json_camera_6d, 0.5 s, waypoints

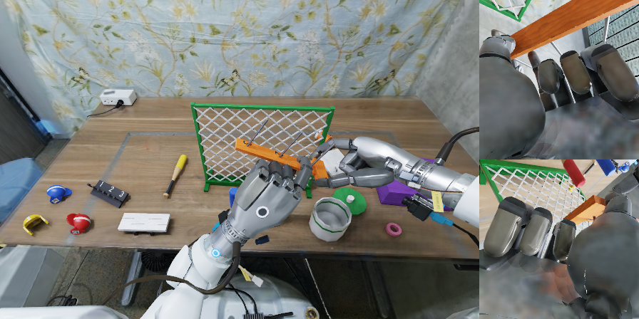R 163 26 492, -77 41 48, -12 66 -75, 57, tips -59 -128 237, -60 -201 238, -22 -139 139, -2 -145 134, 13 -153 126. L 110 11 476, 39 -61 69, 25 -65 -72, 22, tips -50 154 217, -51 187 217, -21 151 135, -3 156 125, 14 163 110. Camera 630, -2 -69 -73
{"right": {"position": [0.163, 0.026, 0.492], "rotation": [0.626, 0.633, 0.456, -0.118, 0.655, -0.746], "gripper": 0.057, "thumb": [-0.059, -0.128, 0.237], "index": [-0.060, -0.201, 0.238], "middle": [-0.022, -0.139, 0.139], "ring": [-0.002, -0.145, 0.134], "little": [0.013, -0.153, 0.126]}, "left": {"position": [0.110, 0.011, 0.476], "rotation": [-0.888, -0.448, 0.102, 0.245, -0.651, -0.719], "gripper": 0.022, "thumb": [-0.050, 0.154, 0.217], "index": [-0.051, 0.187, 0.217], "middle": [-0.021, 0.151, 0.135], "ring": [-0.003, 0.156, 0.125], "little": [0.014, 0.163, 0.110]}}

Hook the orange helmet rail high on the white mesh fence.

{"right": {"position": [0.163, 0.026, 0.492], "rotation": [0.626, 0.631, 0.458, -0.116, 0.657, -0.745], "gripper": 0.015, "thumb": [-0.059, -0.128, 0.237], "index": [-0.060, -0.200, 0.238], "middle": [-0.022, -0.139, 0.139], "ring": [-0.002, -0.145, 0.134], "little": [0.013, -0.153, 0.126]}, "left": {"position": [0.084, 0.036, 0.451], "rotation": [-0.891, -0.443, 0.098, 0.257, -0.671, -0.696], "gripper": 0.025, "thumb": [-0.050, 0.155, 0.216], "index": [-0.051, 0.187, 0.217], "middle": [-0.021, 0.151, 0.135], "ring": [-0.003, 0.156, 0.125], "little": [0.014, 0.163, 0.110]}}
